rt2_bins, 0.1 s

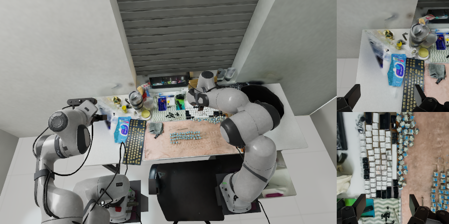R 545 -207 162, 0 1 -100, -100 4 0, 72. L 349 410 458, 48 1 -88, -1 -100 -1, 88. Camera -110 40 1320, 47 -2 -88, -7 -100 -2

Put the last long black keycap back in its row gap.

0 128 128 129 128 128 128 0 128 128 128 128 128 128 1
